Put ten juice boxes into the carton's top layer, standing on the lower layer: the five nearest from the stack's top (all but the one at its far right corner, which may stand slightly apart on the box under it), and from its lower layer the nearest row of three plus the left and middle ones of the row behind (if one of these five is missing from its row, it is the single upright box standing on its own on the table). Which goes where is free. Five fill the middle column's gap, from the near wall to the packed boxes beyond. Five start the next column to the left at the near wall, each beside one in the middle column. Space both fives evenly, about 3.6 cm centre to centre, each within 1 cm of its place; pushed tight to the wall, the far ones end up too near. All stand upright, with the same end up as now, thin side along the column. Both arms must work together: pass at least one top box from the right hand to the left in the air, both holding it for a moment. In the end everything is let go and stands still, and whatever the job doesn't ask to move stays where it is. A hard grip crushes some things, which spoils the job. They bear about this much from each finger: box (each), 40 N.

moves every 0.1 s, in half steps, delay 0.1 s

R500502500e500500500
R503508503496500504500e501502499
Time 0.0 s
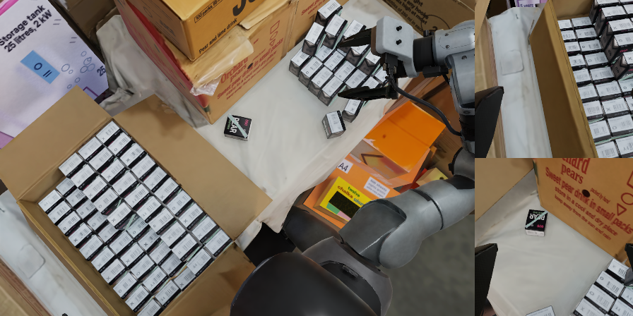C579 R544646318419558507510501600082e593634275 L427651216461559571585495552082e474643165

R505514507493500510500e503506497
R509522511489502517500e503508494
R513528515487504523500e504510493
R521534519488506527500e504512493
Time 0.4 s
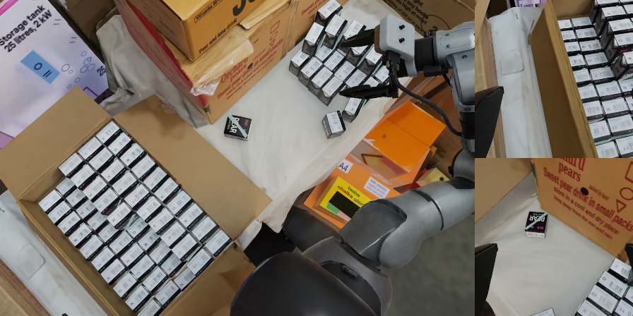C579 R545649320416554506511506599082e594635275 L427651216461559571585495552082e474643165

R531538526490512532500e505514491
R541544530493520531500e504516490
R552548535497528530500e505518488
R566552534501534525500e504518487
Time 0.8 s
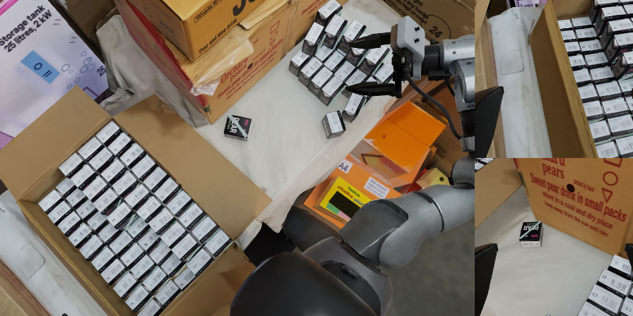C579 R551656325409539512519514597082e595638273 L427651216461559571585495552082e474643165

R579554532505538521500e504518487
R590556529509542514500e504518487
R599556523512544505500e504516487
R600554513513542498500e504514487
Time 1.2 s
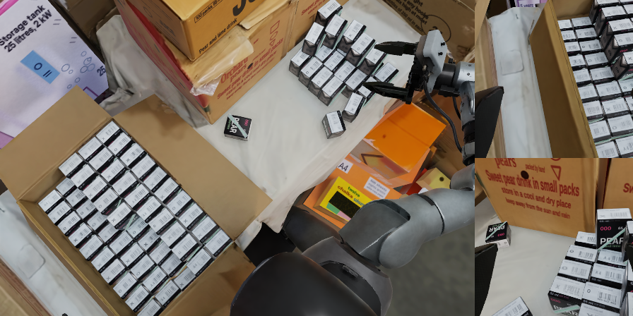C579 R566667330410528534539515591082e595641270 L427651216461559571585495552082e474643165

R598548506514540491500e504514487
R591540499514536488500e502512489
R579530494512528487500e502510489
R562520492509522487500e501506493
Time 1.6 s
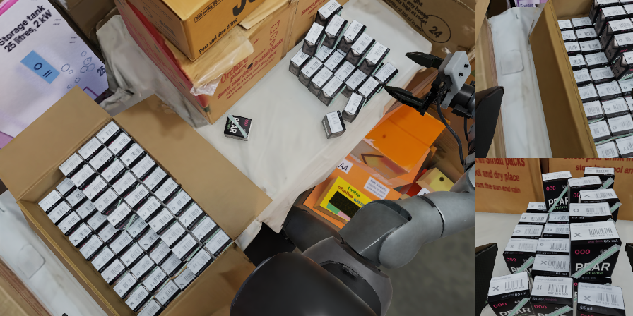C579 R582675331422529556559506580082e596644268 L427651216461559571585495552082e474643165

R542514493505514491500e503502494
R521506495501506496500e500500497
R511502500
R504498498
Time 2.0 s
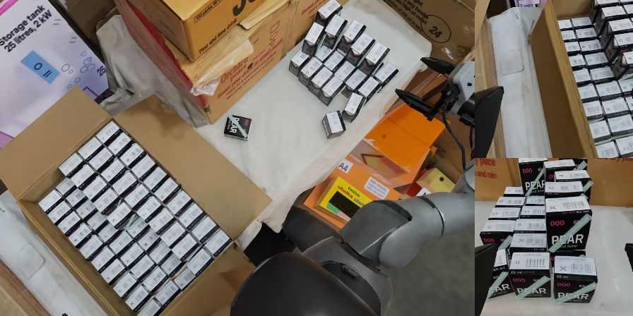C579 R588677331428530562566500575082e596645267 L427651216461559571585495552082e474643165

R504500498
hold
hold
R496512507500504500484 L504512528497512500500
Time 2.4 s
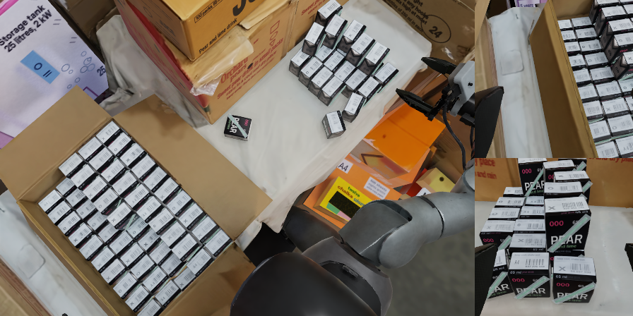C579 R588677331428530563566500575082e596646268 L427651216461559571585495552082e473643166

R489524515501506501484 L506522555492524500500
R480540525504510501492 L520536584485544502500
R476550529503512500500 L529548595479558502500
R473554532503512500500 L543554583476566500500
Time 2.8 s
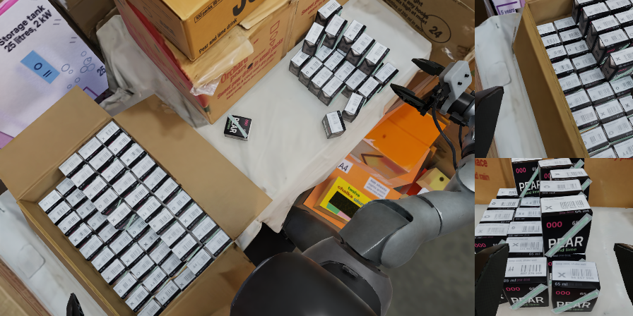C579 R585682334430528566568500573067e594649269 L429653227472561574594500535082e471640168

R473556532501512501500 L546554559470566500500
R473544535501510499500 L551554531466566501500
R473532535500506497500 L553544519469566504500
R474518531 L554532506470566505500
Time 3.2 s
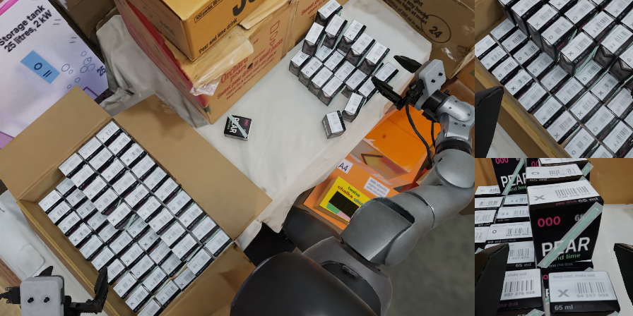C579 R580690341434525571573501568067e589656273 L439659238503571570600503493082e466637175

R478512526 L557520503473568508500
R484508518 L558512496474568511500
R486504515 L559512492475568509500
R490502507 L551508492479556508500
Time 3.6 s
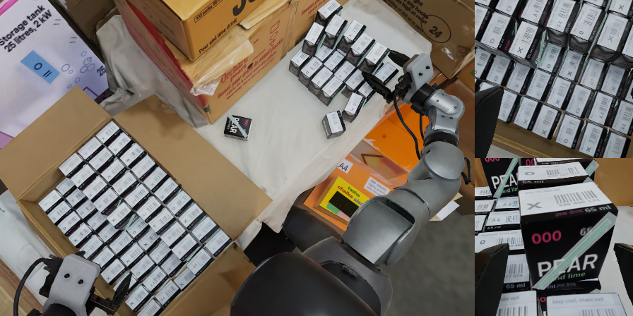C579 R576692345435526571574500567067e586658276 L450662239525581552588502453082e464636180

R493500505 L539504493483544506500e496480513
R494500503 L521500498490526505500e499480507
R494500503 L511502497496512502500
R494498503 L506506500
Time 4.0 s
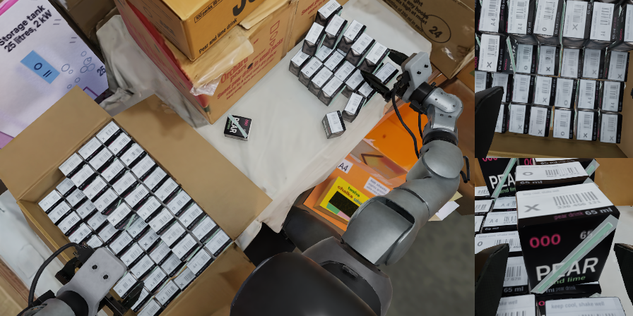C579 R576692345435526572574500567067e586658277 L455663238532587537575501434082e463634182

R496498502
R496498502 L502496504
L502496504
L500496503
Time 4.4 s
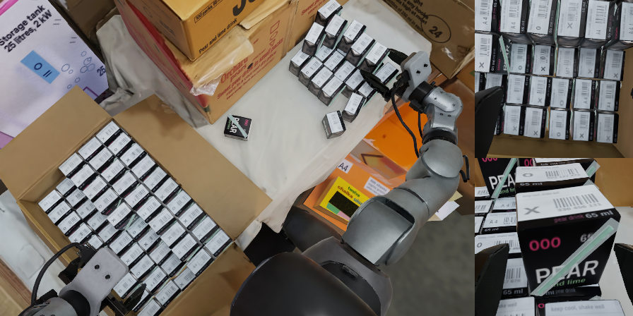C579 R576692346435526571574500567067e585658277 L456663237533587536575499433082e463634182

hold
hold
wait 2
R500500500500500500469 L501500501500500500467
R499500499500500500469 L500500500500500500467
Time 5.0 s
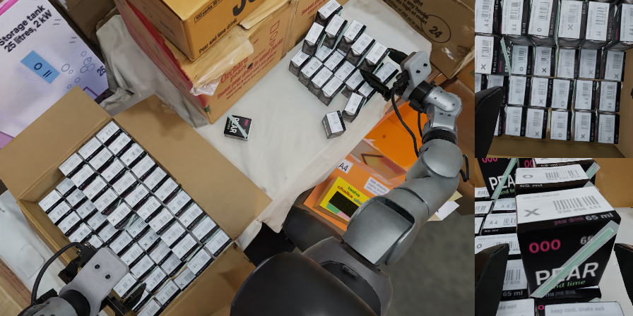C579 R576692346435526571574500568060e585658277 L456663238533587537574500433076e463634182

R499500499500500500482 L500500500500500500480
R500502500500500500493
R500500500500500500494
R503500500500500500494
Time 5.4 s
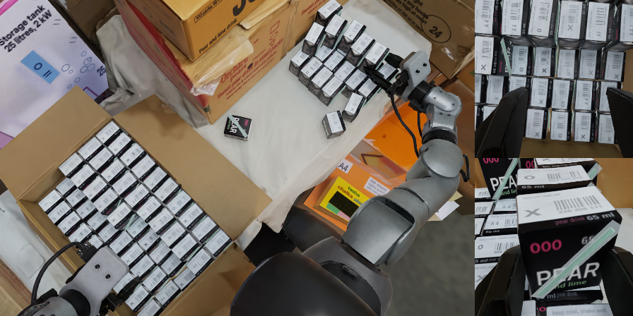C579 R575692346435526571574500568042e586657277 L456663238533587537574500433050e463634182

R501500499500500500494
R505478494500502500504 L506500508500498500500
R511456488 L511500518503496500500
R498424479502498504500 L524500539506492503500
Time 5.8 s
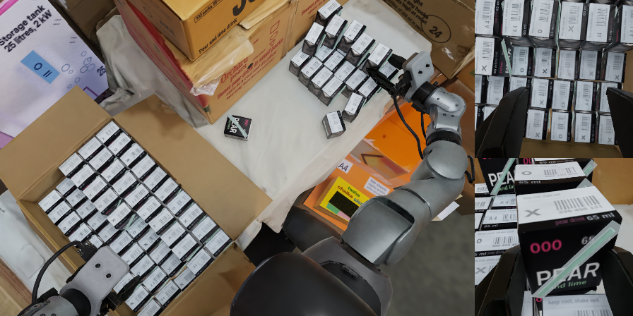C579 R578691344436529571574499567042e588655275 L456663239533587537574500433050e463634182

R481400480507496510500 L533500552510490504500
R457414473509494511500 L539500561512488505500e491494527
R438434476512494514500 L538500562510486504500e490494534
R398456463518492513500 L538504559507484504500
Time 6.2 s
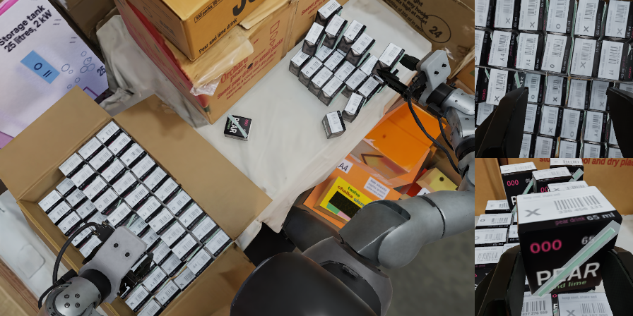C579 R576679338435530570573499569042e596642267 L462662248528585545578507437050e461634187

R371472448519490512500 L539510558506484503500
R347482432520486511500 L535504557509484505500
R344488430519486509500 L535500559512484505500
R344490427519486509500 L532498560512484505500
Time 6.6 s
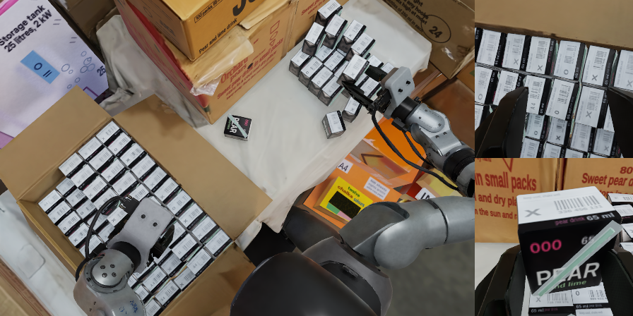C579 R555676330430520568569497572042e598639264 L470664260523583551582512444050e460636197

R346492425519486509500 L531498558512484505500
R346494423517484508500 L529498557510482507500
R350500421516486506500 L526498557510482507500
R351500419514486505500 L526500557509482505500
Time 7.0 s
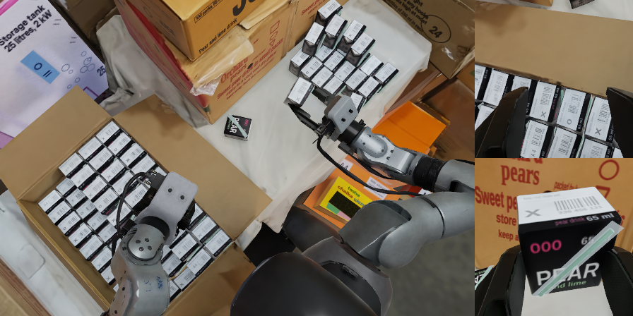C579 R527675318424509564564493577042e595647267 L478663271517579559585519451050e461640210

R352502418516486504500 L526500557509482505500
R352504418516486504500 L535502559510486504500
R354506417514486502500 L533502558509486505500
R381506428513488501500 L526502549507488504500
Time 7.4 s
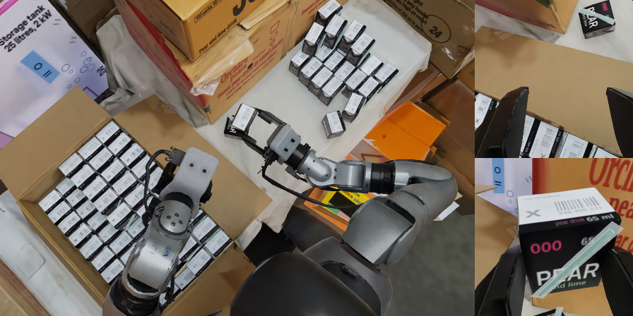C579 R500675305419500559558489581042e584663273 L484663283509575566588524460050e465642221

R409506443511490500500 L517500538504490504500
R452504469507494498500 L508500521503494503500e503486508
R477494484504496501500 L502500510e499484499
R493488490
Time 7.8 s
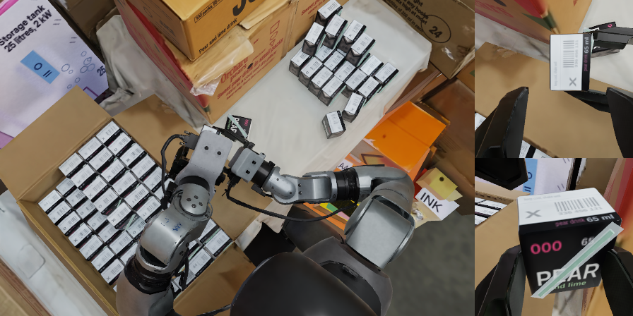C579 R486678297416499555554484583042e572673274 L487663288504573568590527466050e468642227

R493484493503498506500 L504502501
R493482493502498507500
R493480493503498508500
R494482495502498507500
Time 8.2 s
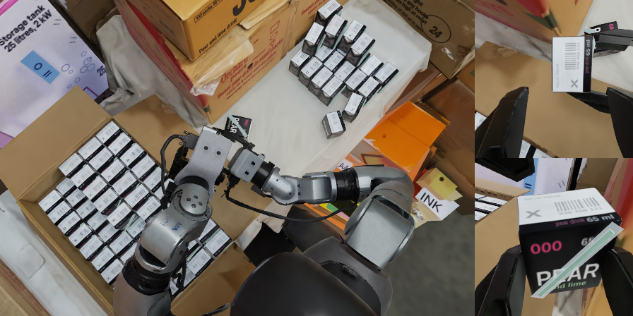C579 R486678297416500555554483583042e572673274 L487664288504573568590527466050e468641226

R496486496
R497492497
hold
hold
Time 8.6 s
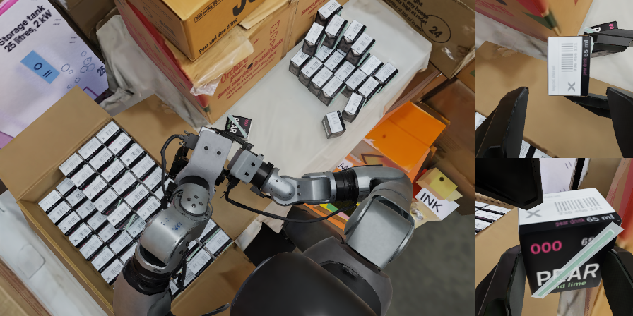C579 R485676297416497554554484583042e571673274 L487664288504573568590527466050e468641226

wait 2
L500508508499502501500
L503516517499504501500
L501524525500504503500
L500528527500506503500e500486500
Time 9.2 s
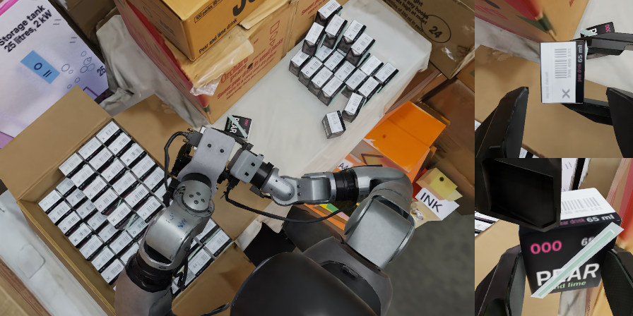C579 R485676297416497554554484583042e571673274 L488665290506574567589526463050e468641227

L498526523e499484499
L498522520499504501500
L498516511
L495504506
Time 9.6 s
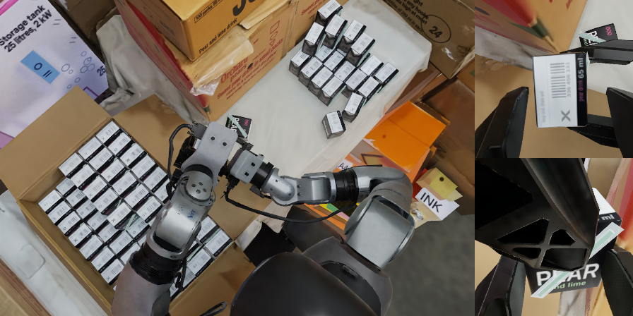C579 R485676297416497554554484583042e571673274 L489669294507574567587527460050e468639227

L496500502
L496498502
L496498502
L496498502
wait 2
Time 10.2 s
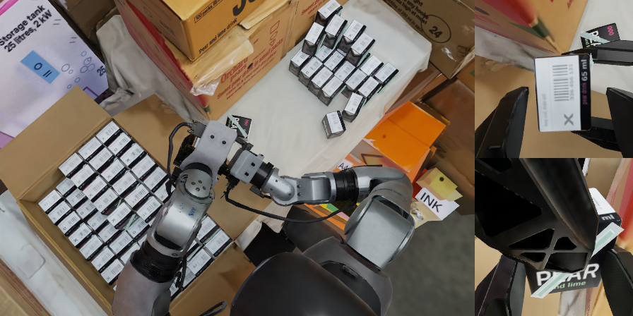C579 R485676297416497554554484583042e571673274 L488670294507574566587527460050e468639227

hold
hold
L500500500500500500469
L500500500500500500469
L500500500500500500482
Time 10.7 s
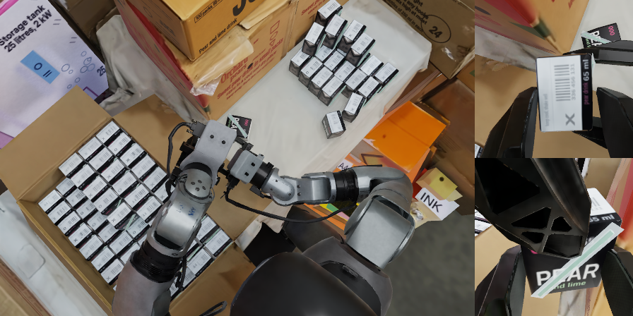C579 R485676297416497554554484583042e571673274 L488670294507574567587528460031e468639227

L504500498499502499493
L504500498499502499494
L504502498499502499495
L503502500499500499495
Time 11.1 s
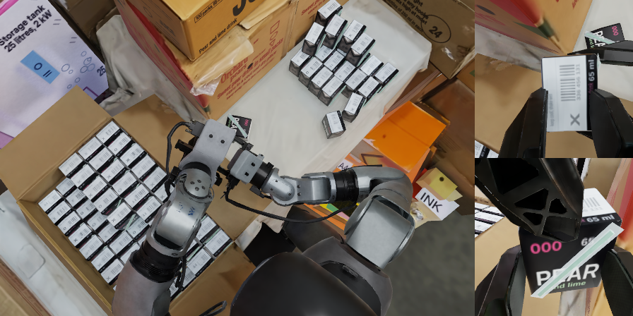C579 R485676296416497554554484583042e571673274 L488669294506574567588528461024e468639227

L503502500500500500505
hold
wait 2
R500502500501500499522
R500502500501500499522
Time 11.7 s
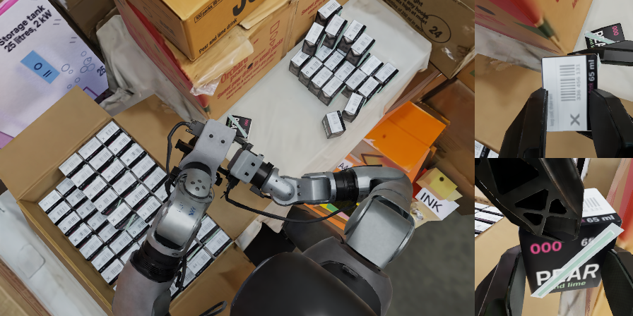C579 R485676297416497554554484583046e571673274 L488670294506574567587528460024e468639227

R500502500500500500513
L494498500
L494498500
L497498500
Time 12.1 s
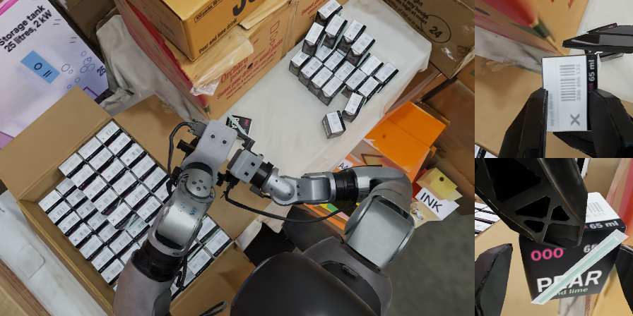C579 R485676297416497554554484583062e571673274 L488670294507574567587528460024e468639227

hold
R521502489
R543502480
R587500485496502499500 L497498486499502499500
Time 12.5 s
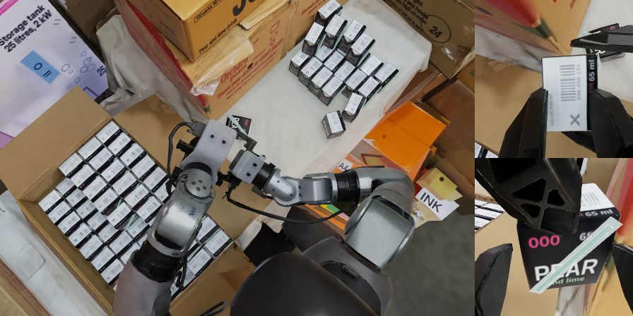C579 R488677296416498554554484583062e574671273 L488670294506574567587528460024e468639227

R615494497493504499500 L492496473496506499500
R630488525489508498500 L488494440490512496500
R628482547483510501500 L487492414486516495500
R629482567482514499500 L488490399486520495500
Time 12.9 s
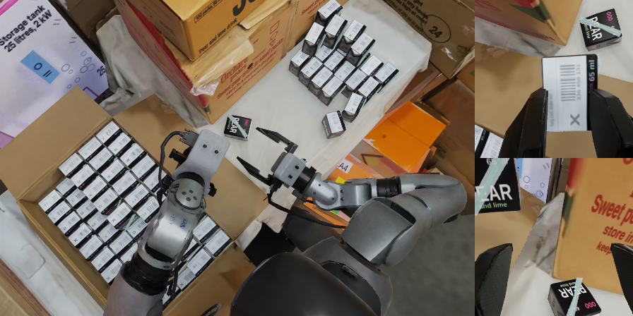C579 R509679297418506557556485582062e590658268 L485669287509576564587526457024e465638221

R630484577482516499500 L493496396484524494500e471472411
R631486583483518498500 L490500396486524492500e479472402
R632488584483518498500 L492504397486524492500
R635492587484518496500 L490508398486524495500
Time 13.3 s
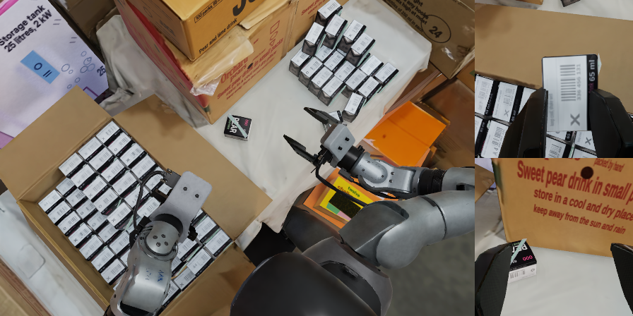C579 R533679308423518562562493578062e597639266 L481667268519581555582518446024e460633204

R639494588484518494500 L488512399486524495500
R641502595487518493500 L485514399486522495500
R641508598488516492500 L486514400484524494500
R638520604493514493500 L486514400484524494500
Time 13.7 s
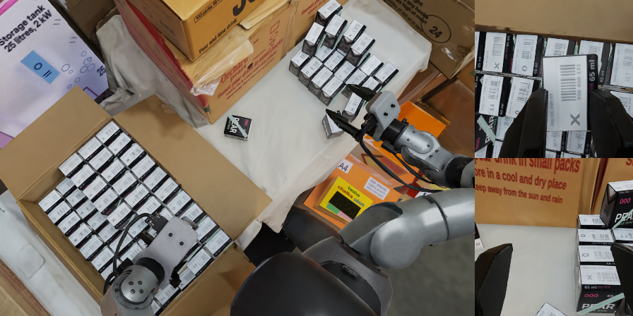C579 R554680321428527564566499575062e597632267 L477669249527585545576509436024e462631186

R639532606493514493500 L483516400484524494500
R620534589495512493500 L485514416487520496500
R609534565494512492500 L489510435490518496500
R576522532495510493500 L494506465494510497500
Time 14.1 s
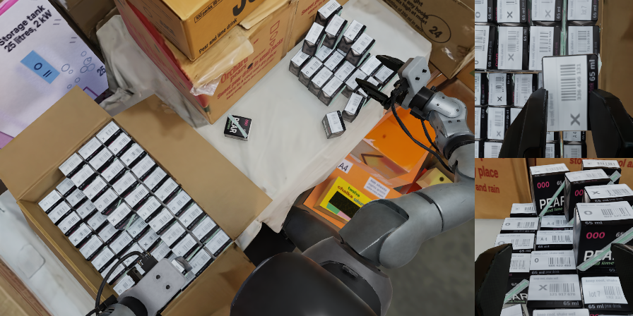C579 R570684338429528565568501574062e594643272 L474670233534587535569502428024e469629173

R554510512495510493500 L498506485
R533500500498506493500 L500506494
R521496503500506497500 L500506494
R520494505501506496500 L498506496
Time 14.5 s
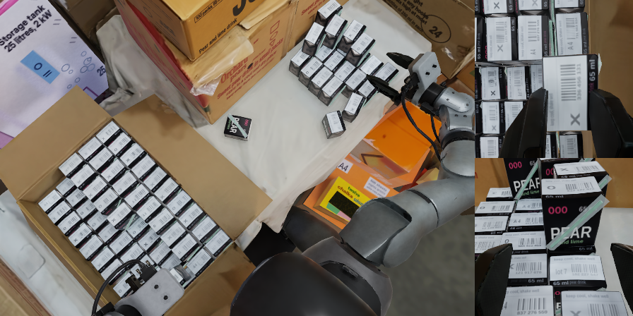C579 R576687340431530566569501572062e592648274 L474670230536587533566501425024e471628171

R517494505 L498506496
R514494505 L498506496
R507494504 L500504497
R506496503
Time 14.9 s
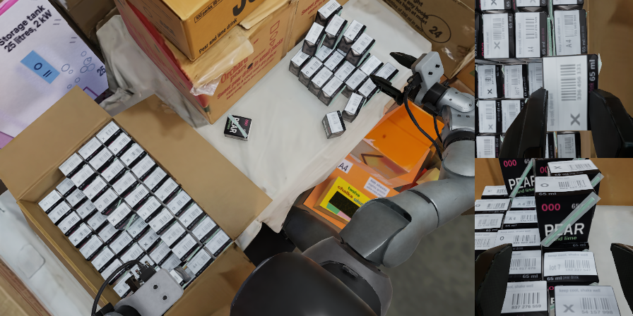C579 R578687340432531567570500571062e592648274 L474671230536587532567500425024e471628171

hold
hold
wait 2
R495506506 L499512499
R490510510 L496524499
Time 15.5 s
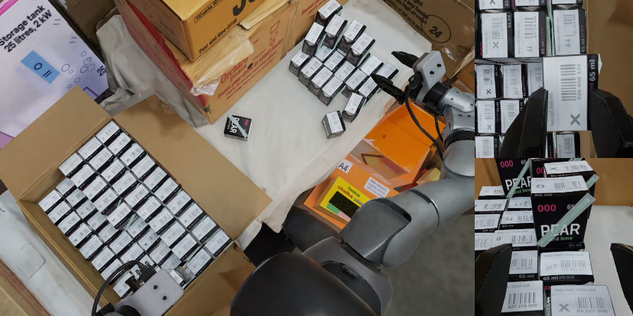C579 R578686341433531567571500571062e592648274 L474672229537587532567499425024e471628170

R486522515 L496540499
R486530515 L499550501
R484530518 L506552503496502496500
R484530518 L509550505493502490500
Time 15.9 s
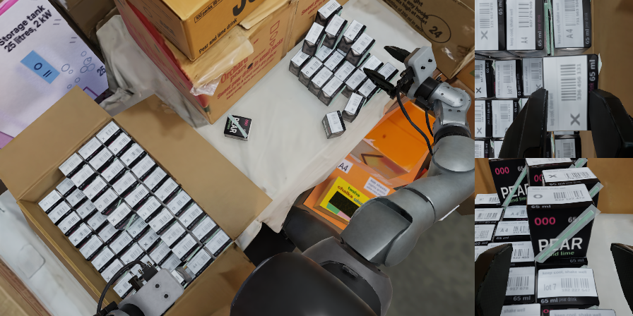C579 R575688345433529568571499570062e589651277 L473679229537587531567498426024e470630171

R482524516496498496500 L507542504491502489500
R482520516 L506536500491500492500
R486516512496498496500 L504526498494500497500
R488516508 L504522498
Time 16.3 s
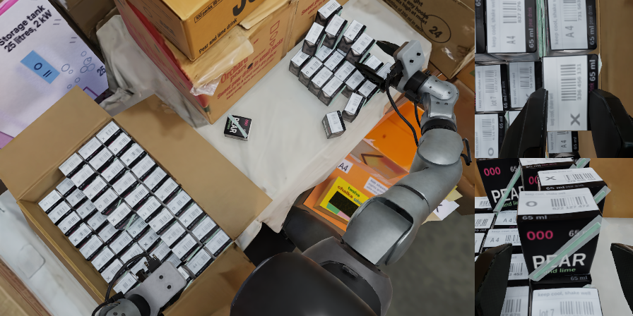C579 R571690349433529568571499570062e584654281 L475686229542587527566491425024e468633174

R492514503 L503516500
R492512500 L503512500
R494510497 L503506500
R496510496 L504506498
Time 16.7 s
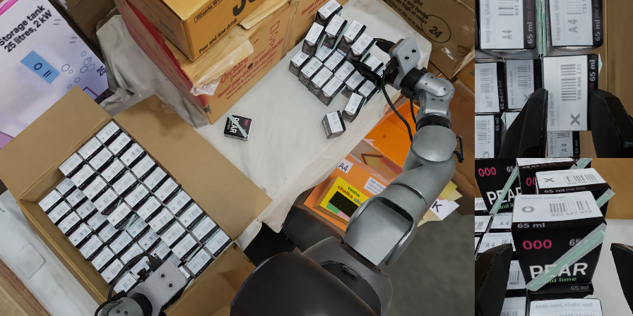C579 R570691351433530568571499570062e582655282 L475688229542587526566490426024e467634174

R496508496 L504506498
R497508497 L504506498
R497508497 L504504498
R498506496 L504504498
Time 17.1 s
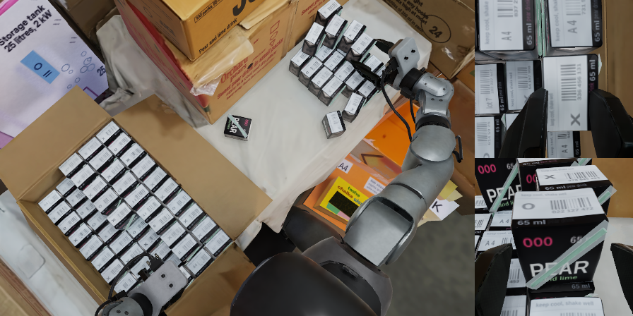C579 R570691351433531568571499570062e582656282 L475688229542587526566491425024e467634174

R497504497 L503504500
R496500499 L501506499
L501504499
L503504497
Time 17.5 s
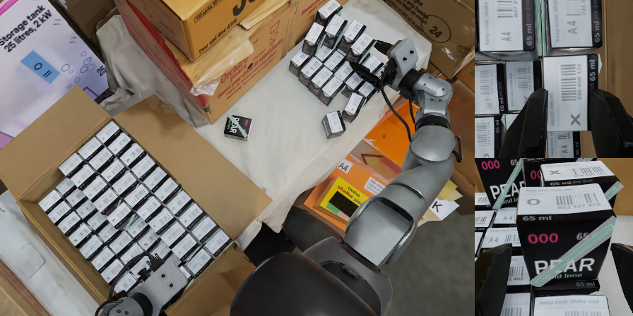C579 R569692350433531567570500571062e582656282 L475689229542587526566491425024e467634174

L503504497
L501504499
R501498501500502500473 L501504499500500500514
R501498501500502500473 L501504499500500500510
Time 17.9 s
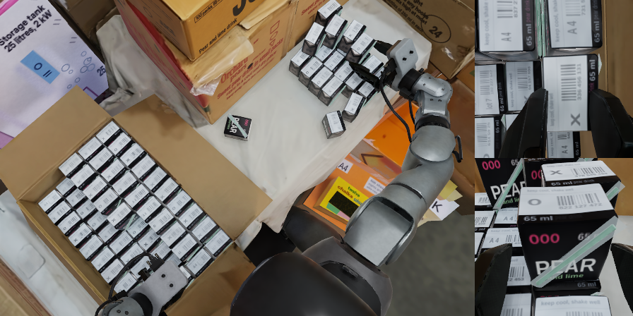C579 R569692350433531567570500571057e582656282 L475689229542587527566491425026e467634174

R499498501500500500485 L503502497500500500505
R499498501501500501494 L505502494
L507502495
L506502497
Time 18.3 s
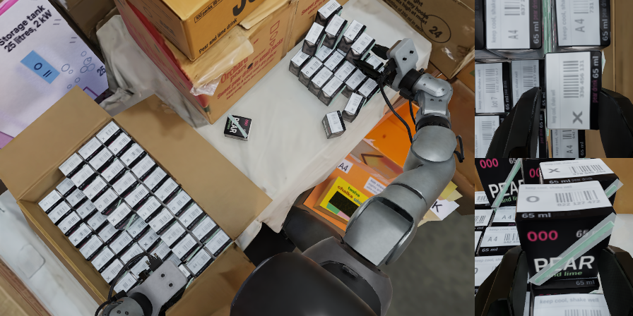C579 R570692350433532567571500571040e583655282 L474689230541587528567493426033e467634174

L504502496
R504480493501500501506 L504486496
R509460487 L504472496
R496446480 L507448501
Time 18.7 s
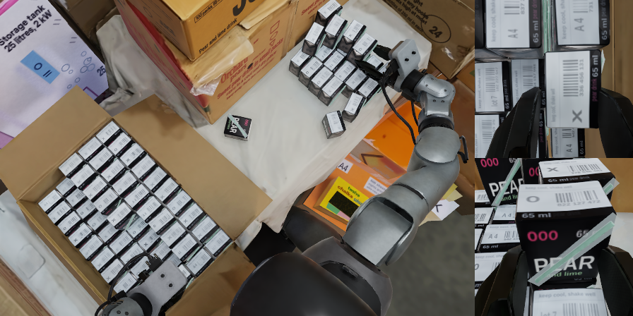C579 R572691349434533567571499570040e585653281 L474688229540587527567492426033e467634174

R478440482505498507500 L508432512503500497500
R448448468507496510500 L505436527507496501500
R426454459512496511500 L504446531509494502500
R387466442515492514500 L507458545510494504500
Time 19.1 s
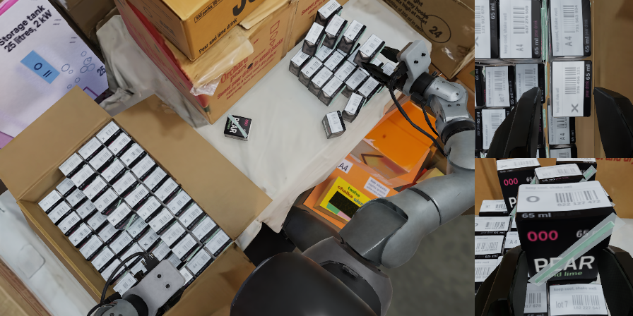C579 R570684343434533567571498570040e592641276 L475679231540587527567492427033e467631175

R361474432518490513500 L509464558513494507500
R348480420518488513500 L512468579516490509500
R351484414517488511500 L511470592520486511500
R354486411516490509500 L512470599520484511500
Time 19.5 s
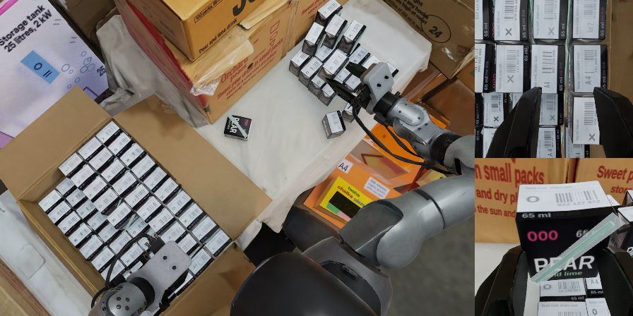C579 R548680333430523568569496572040e593636275 L478674241537587534569499428033e464632181

R355486409514490508500 L508470600522480512500
R359492405514490505500 L508468600522480512500
R362494405514490505500 L508468600522482512500
R363498403514488502500 L505466600523482510500e499512589
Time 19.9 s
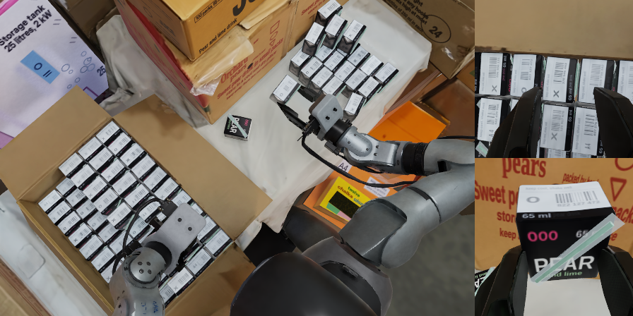C579 R522678319426513566566494575040e590644277 L481671258528585546575511435033e460633196

R365498405514488502500 L505464603523482510500e506510588
R366498403516490501500 L503462603525480512500
R367496405516490501500 L503460603523480513500
R392496419514492499500 L503464585520484511500
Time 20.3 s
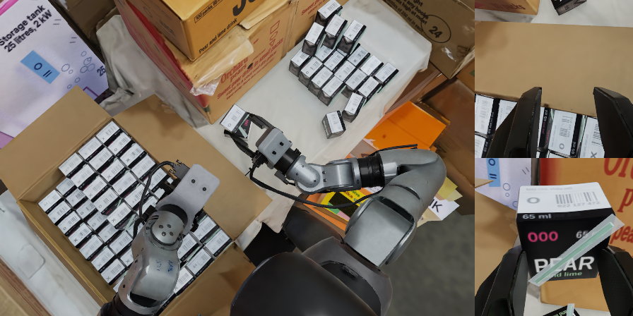C579 R497677304423505563563491578040e579662279 L484667276518580557579522443033e461635212

R420496437514492499500 L500468568517488508500
R460498466510496498500 L496474540513492504500
R481492482507498501500 L495478523510496504500
R494486492504500504500 L496480513509498502500
